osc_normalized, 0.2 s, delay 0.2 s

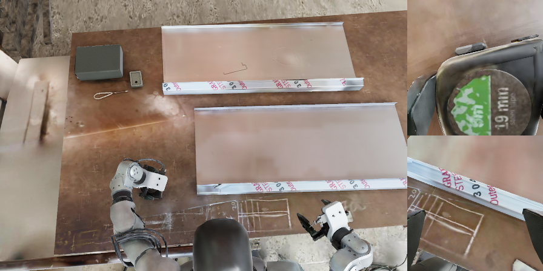R 171 -273 198, 72 36 -59, 40 -91 -6, 82. L 295 203 18, -13 -37 -92, -95 32 0, 73. Camera 36 50 1126, 38 -2 -93, -4 -100 0

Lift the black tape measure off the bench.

[0.000, 0.000, 0.000, 0.000, 0.000, 0.000, -1.00, 0.006, -0.005, 0.028, -0.013, -0.012, 0.037, 0.23]
